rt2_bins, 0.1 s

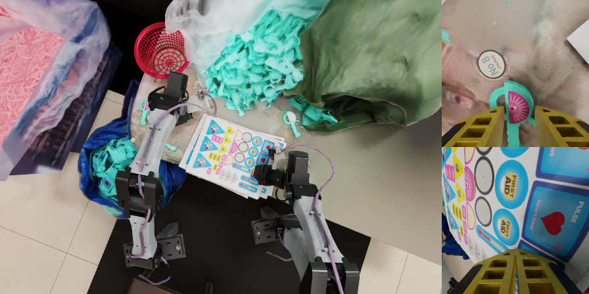R 218 -173 32, 37 55 -75, -22 -73 -64, 0. L 478 46 24, 17 -7 -98, -97 -18 -16, 29. Camera 243 -52 918, 9 -1 -100, -17 -98 0

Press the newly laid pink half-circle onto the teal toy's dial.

0 128 128 128 128 128 128 255 128 128 129 128 128 128 175
